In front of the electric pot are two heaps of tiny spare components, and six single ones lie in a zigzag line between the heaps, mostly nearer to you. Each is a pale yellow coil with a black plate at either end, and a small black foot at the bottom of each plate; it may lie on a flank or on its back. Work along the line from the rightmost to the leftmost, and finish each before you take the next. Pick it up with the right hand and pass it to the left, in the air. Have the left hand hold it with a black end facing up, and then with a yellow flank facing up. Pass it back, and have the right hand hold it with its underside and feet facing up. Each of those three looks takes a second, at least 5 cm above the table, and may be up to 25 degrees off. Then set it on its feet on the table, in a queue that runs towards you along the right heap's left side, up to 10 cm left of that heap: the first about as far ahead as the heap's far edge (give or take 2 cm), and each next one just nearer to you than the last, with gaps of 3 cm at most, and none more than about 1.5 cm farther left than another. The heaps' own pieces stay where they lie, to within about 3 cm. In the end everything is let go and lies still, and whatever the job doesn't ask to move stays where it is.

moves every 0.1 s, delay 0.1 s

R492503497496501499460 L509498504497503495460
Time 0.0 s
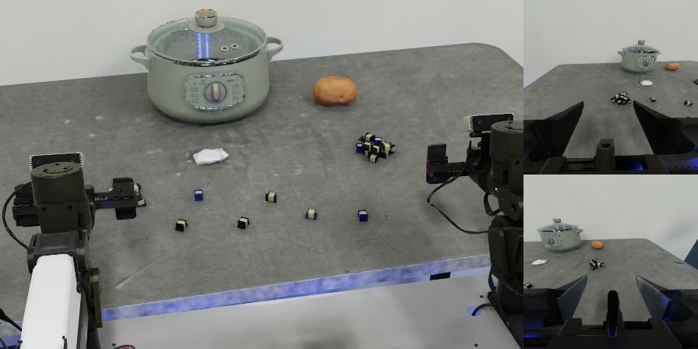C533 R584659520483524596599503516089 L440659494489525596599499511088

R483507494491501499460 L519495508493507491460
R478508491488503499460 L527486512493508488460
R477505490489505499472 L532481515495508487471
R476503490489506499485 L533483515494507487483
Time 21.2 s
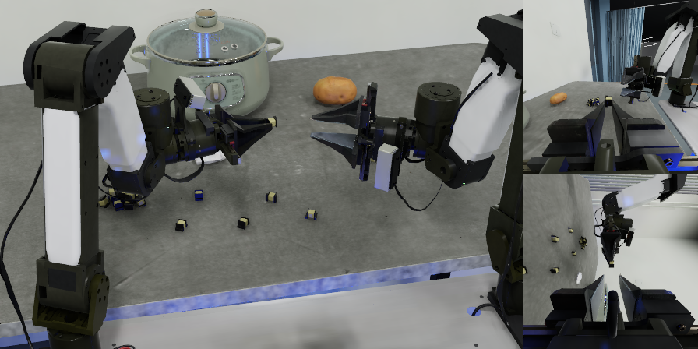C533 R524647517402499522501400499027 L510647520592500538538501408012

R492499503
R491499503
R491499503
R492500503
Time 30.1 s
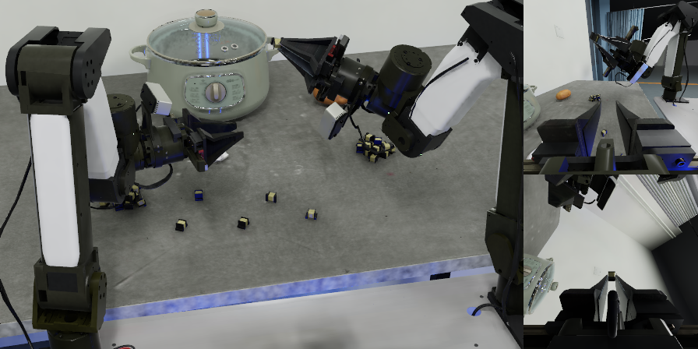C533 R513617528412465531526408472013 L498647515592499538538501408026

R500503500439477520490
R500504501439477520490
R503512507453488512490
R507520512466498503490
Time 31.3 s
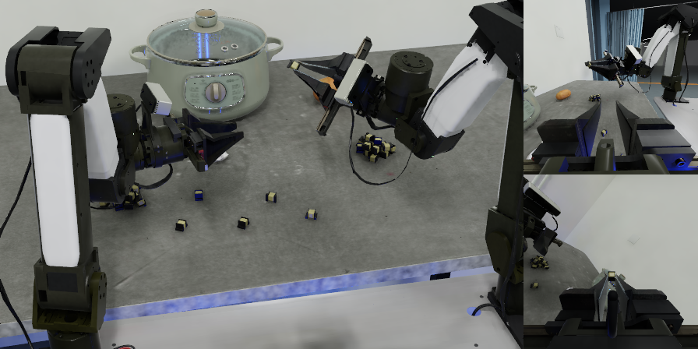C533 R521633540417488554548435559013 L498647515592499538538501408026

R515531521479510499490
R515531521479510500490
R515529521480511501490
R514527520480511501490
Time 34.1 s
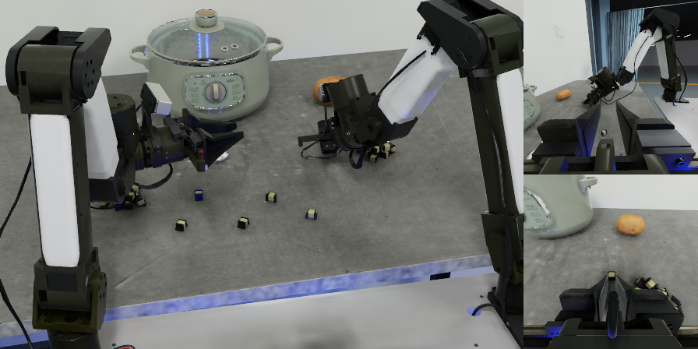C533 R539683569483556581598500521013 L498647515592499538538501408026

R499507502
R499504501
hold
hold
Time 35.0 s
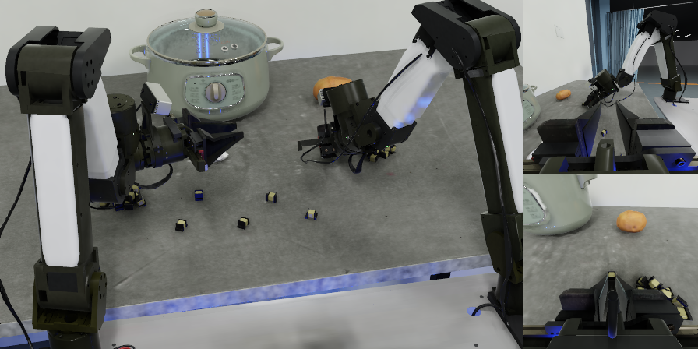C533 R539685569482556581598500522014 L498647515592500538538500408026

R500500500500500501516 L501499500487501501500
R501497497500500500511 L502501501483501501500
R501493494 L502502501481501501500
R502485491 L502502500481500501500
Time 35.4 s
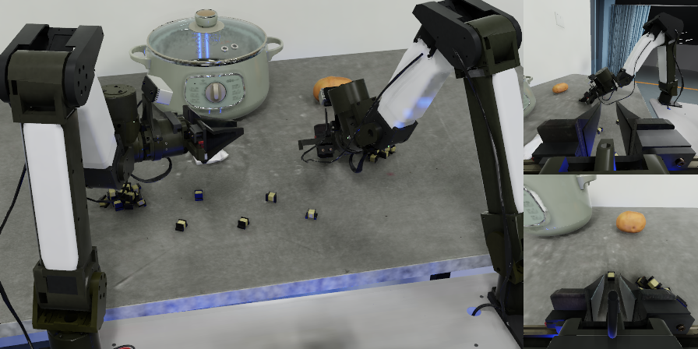C533 R539683569482556581598501522027 L498646515593507537538485409026

R503478490 L502502500481500501500
R502477487497495497500 L502502501481499502500
R502480484494489493500 L502501501481499502500
R500484475492485491500 L502501501482498502500
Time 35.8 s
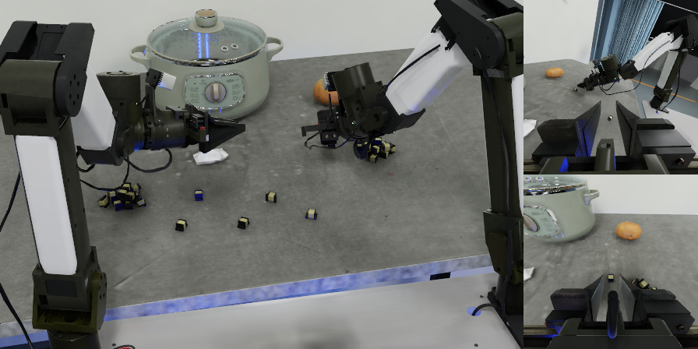C533 R540674564479558579596499527027 L499645515592517534538466414026

R499484468492484491500 L502501501482498502500
R499491477494489494500 L501501501488498502500
R499497474494489495500 L501501501488498502500
R497497466494486494500 L501500501486498502500
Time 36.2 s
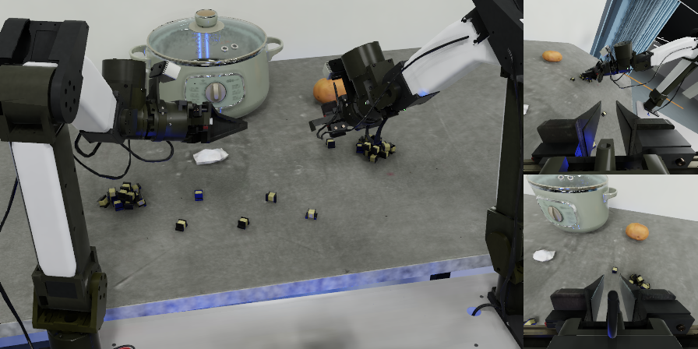C533 R540669556472565570591495541027 L500646515591525532541451423026

R495493462494483494500 L501499502484497502500
R495496462494482493500 L501500501483496502500
R496500462494482493500 L501500501483496503500
R496502462494482494500 L501499501483496503500
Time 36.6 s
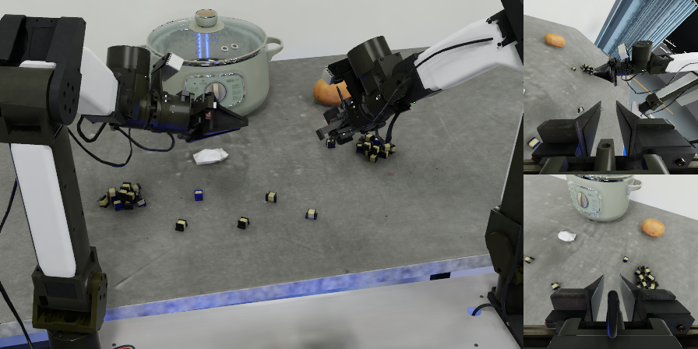C533 R538666542463572559580492560027 L500645516589534530545437437026

R496503464494481495500 L501500500483495503500
R496504465495481496500 L500501500483495503500
R495505467495481496500 L500501501484495503500
R495505468495481497500 L501500501484495503500
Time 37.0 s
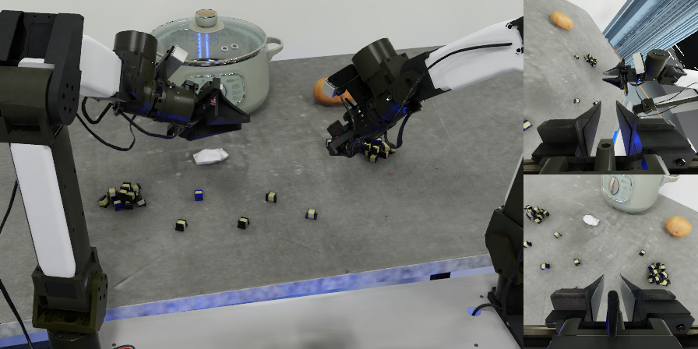C533 R536667530455577545564493576027 L500645516587543526550427453026

R495506471496480497500 L501501501483494504500
R495507472496480498500 L500501501484494504500
R494509474496480499500 L500502500484493504500
R494510475496480499500 L500501500484493504500
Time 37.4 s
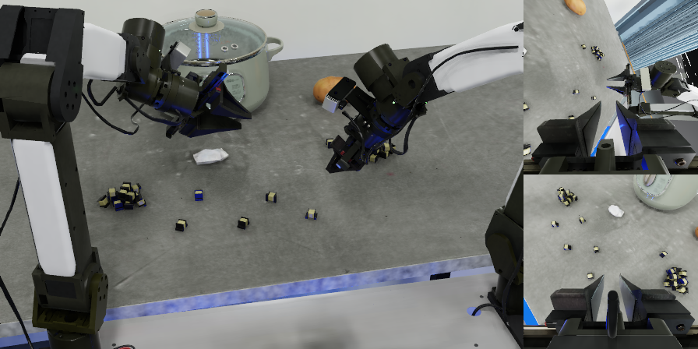C533 R534670520448581528542496591027 L501644516582552523557421476026

R494511478497480500500 L500501501484493504500
R495510481497481501500 L500501501485493504500
R496506486498487501500 L500502500490495503500
R497506490499493501500 L500501501492495503500
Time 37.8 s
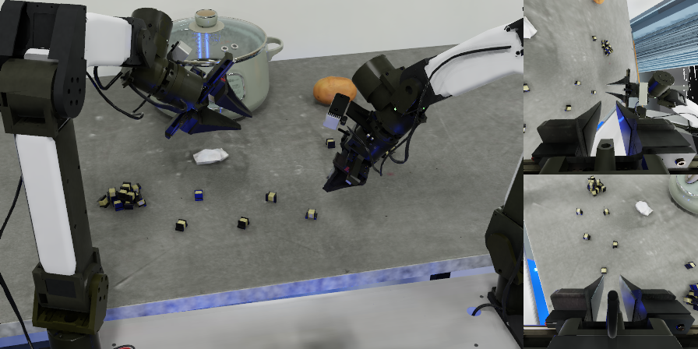C533 R532674514444581515524499597027 L501644516578559520561421493026

R497507492500497500500 L500500501492495503500
R497507493 L500500502492495503500
R497504496 L500501501494497502500
R498504497 L500501501493497503500
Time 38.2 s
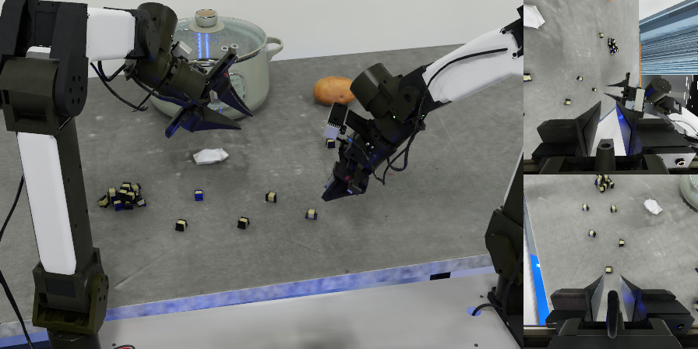C533 R532677513444581514522499597027 L501644516576562518563422503026

R498505498 L500501501492496503500
R498507498 L500501501492495503500
R498505498 L499501501494496503500
R499502499 L499501501497497502500
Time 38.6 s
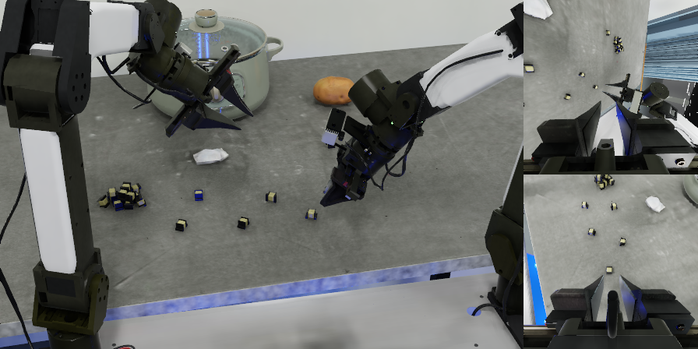C533 R531679512444582514523499597027 L501644516574566516565425513026

hold
hold
R500500498
R500500498
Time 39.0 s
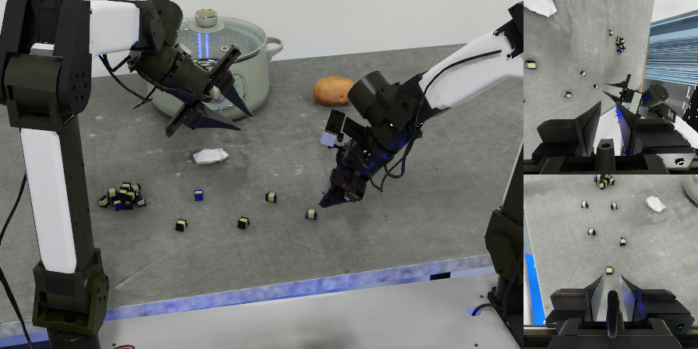C533 R531679512444581514523498597027 L501644516573567516565425515026

hold
hold
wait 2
R498505499
R496509499
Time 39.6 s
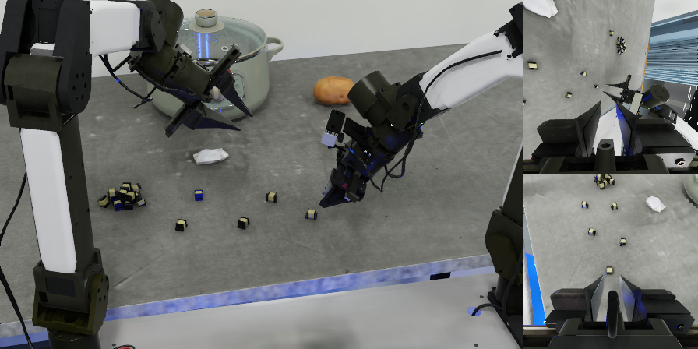C533 R531679512444581514522499597027 L501645516573567516565426515026

R496507500
R496505501
R496506502
R496507502500500500500
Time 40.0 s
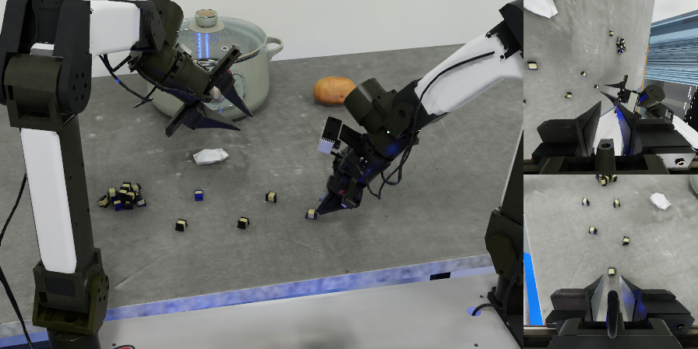C533 R529683511444581513522499598027 L501645516573567516565426515026

R497505502
R497505502
R496506502
R497505501
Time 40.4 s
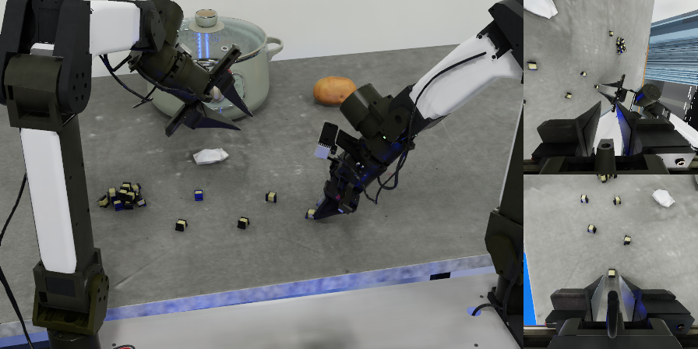C533 R528685512444582513522500598027 L501645516573567516565426515026

R498502501501500501473
R499501502501500500473
R500500501500500500488
R500500501500500500489
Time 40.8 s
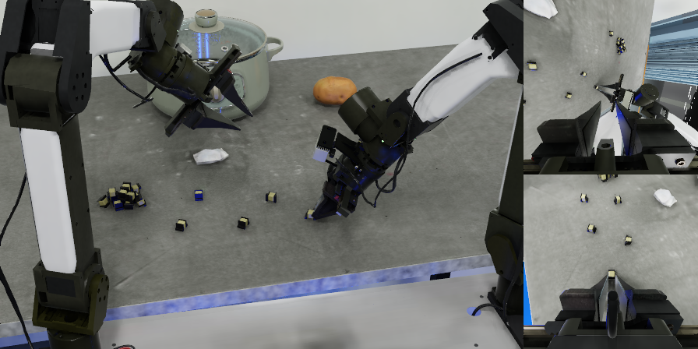C533 R528685512443581513522499598012 L501645516573567516565426515026

R500500501500500500489
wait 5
R500491499
R500482499
R499477501500497505490
R499478500499494509490
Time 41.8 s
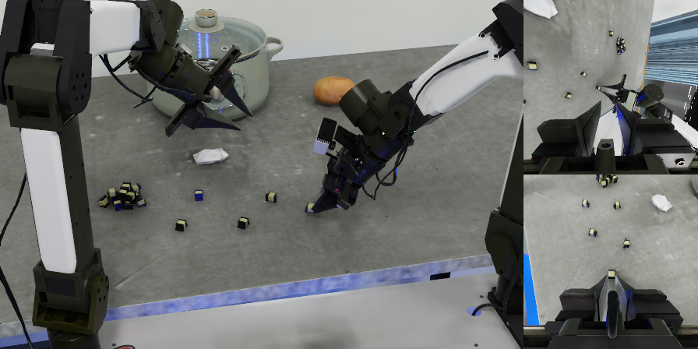C533 R527680512441580513520499598012 L501645516573567516565426515026

R497475500498492511490
R493470501499491512490
R490469502500491513490
R488471503499491513490
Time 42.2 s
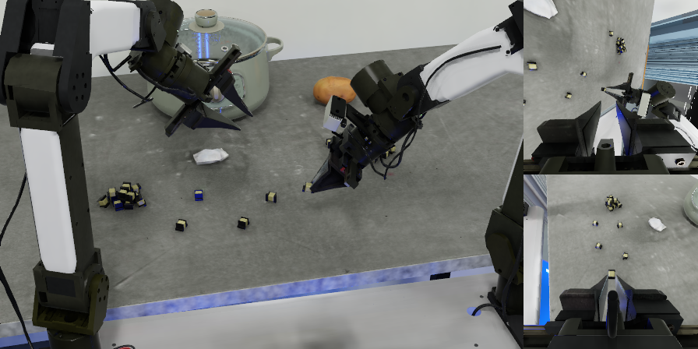C533 R525670513430571506511503599012 L501645516573567516565426515026

R487474504499492513490
R486476505500492513490
R485478506500492513490 L503499502
R484477507501492513490 L506499503
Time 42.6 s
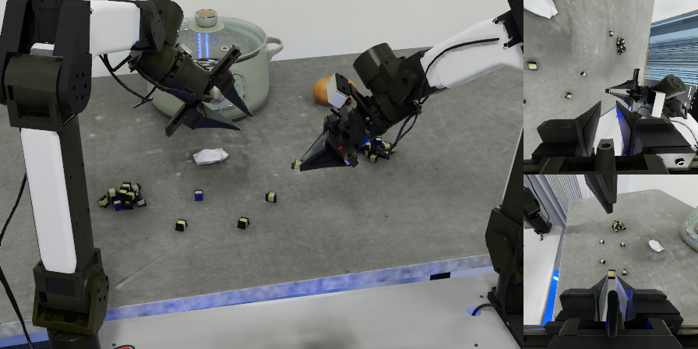C533 R520661516418558496499505600012 L501644517573567516565426514026

R485479506501492514490 L508498504
R486480506501492514490 L509497505
R488482506501493514490 L509498504
R490483505501493513490 L508500503
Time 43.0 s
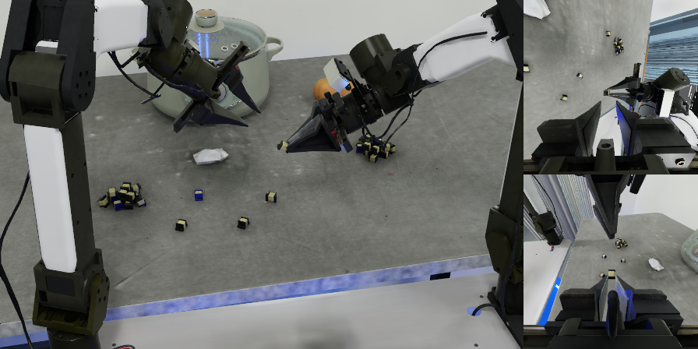C533 R515655518411544489489504599012 L505644518573567516565426514026

R493487503500495509490 L505501503
R495489502500496508490 L504501503
R496490502501496509490 L503502502
R495490502501496509490 L503502501
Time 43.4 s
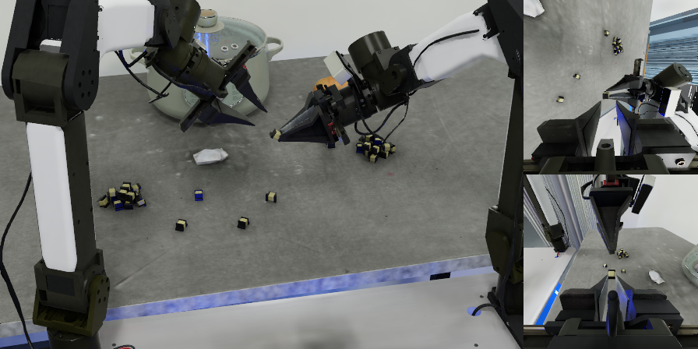C533 R513652519408535485484502599012 L506644519573567516565426514026

R497492501500497507490 L502502501
R497493501500497507490 L502503501
R497492502500497508490 L502503500
R497492501500496509490 L502503500
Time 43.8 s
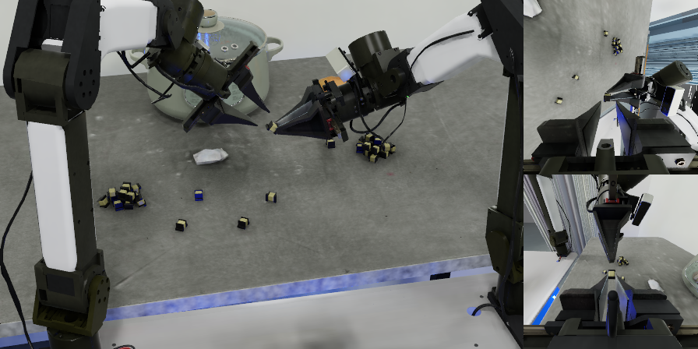C533 R511649519406527481480499598012 L507644519573567517565426514026

R499495500500498506490 L501503500
R500498500 L500503500
L500503499
L500502499
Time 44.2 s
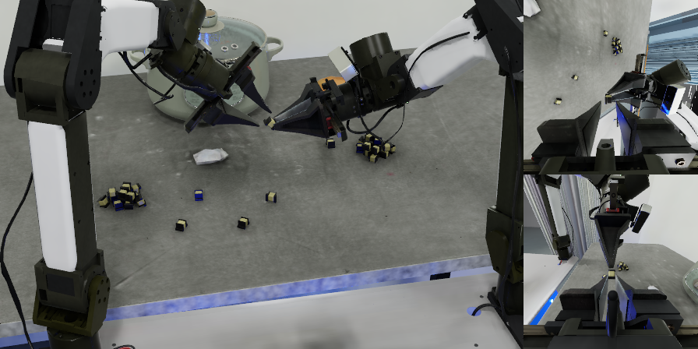C533 R511648520405522480479498598012 L508645519573567517565425514026

hold
hold
hold
hold
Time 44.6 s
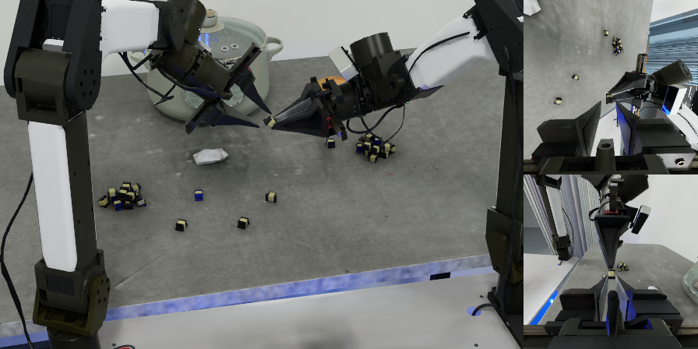C533 R511648520405522480479498598012 L508645519572567516565426515026

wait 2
L502501501
L505502501
L505502501
L504503501
L504504502
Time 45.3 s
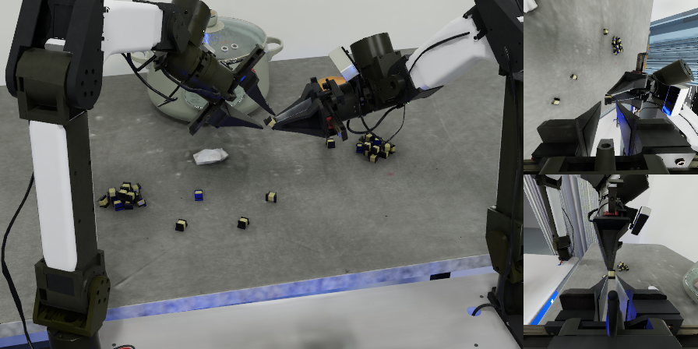C533 R511648520405522480479498598013 L510646519573567516565426514026

L503503502500501500474
L501501501500500500474
L500500500501500500487
L500500500501500500489
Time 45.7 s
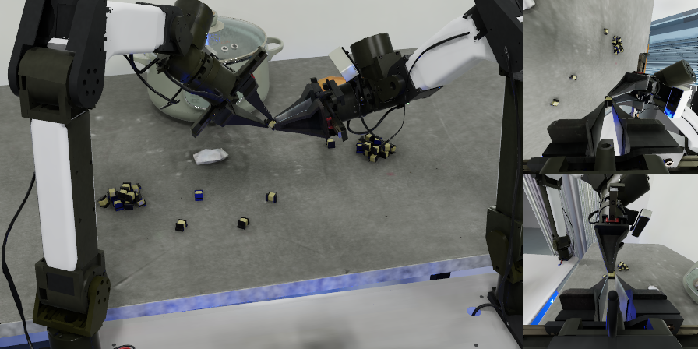C533 R511648520405522480479498598013 L510647519573567516565426515012

L500499500501500500489
L500499500500500500489
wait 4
R500499500500500500516
R500499500500500500516
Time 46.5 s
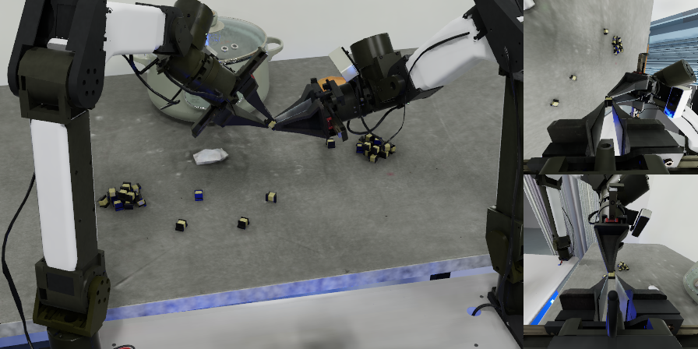C533 R511648520405522480479499598015 L510647519573567516565426515012

R500499500500500500512
hold
hold
hold
